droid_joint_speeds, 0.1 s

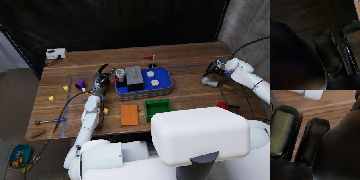R joints -37 -75 -25 -105 12 -45 20, 590 -413 118, 25 53 -81, -72 66 21, 53, tips 31 -127 246, 33 -193 247, 32 -137 143, 51 -142 133, 63 -144 118. L joints 48 29 22 -74 -39 -16 -5, 666 194 159, 46 -86 21, 82 32 -48, 94, tips -54 115 236, -58 225 234, -17 148 143, 1 155 132, 19 160 122. Camera -149 142 1039, 58 -7 -81, -12 -99 0

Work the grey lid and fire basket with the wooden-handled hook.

[0.53, -0.04, -0.63, 0.02, -0.82, -0.13, 0.66, 0.42, 0.000, 0.000, 0.000, 0.000, 0.000, 0.000, 0.000, 0.000, 0.000, 0.000, 0.000, 0.000, 0.000, 0.000, 0.000, 0.00, 0.00, 0.00, 0.00, 0.00, 0.00, 0.00, 0.00, 0.000, 0.000, 0.000, 0.000, 0.000, 0.000, 0.000, 0.000, 0.000, 0.000, 0.000, 0.000, 0.000, 0.000, 0.000]
